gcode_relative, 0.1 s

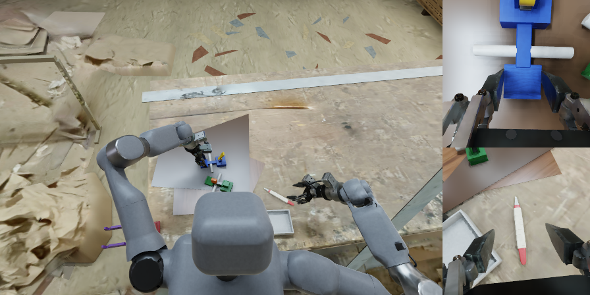R 363 -318 113, 35 54 -77, 84 -54 0, 70. L 568 90 21, 6 -34 -94, -99 -16 0, 46. Camera -113 31 1141, 57 -2 -82, 0 -100 2

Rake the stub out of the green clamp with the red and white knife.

T1 G91 G1 X0.0 Y0.0 Z0.0 A0.0 B0.0 C0.0 S70.2
T2 G91 G1 X0.0 Y0.0 Z0.0 A0.0 B0.0 C0.0 S0.0
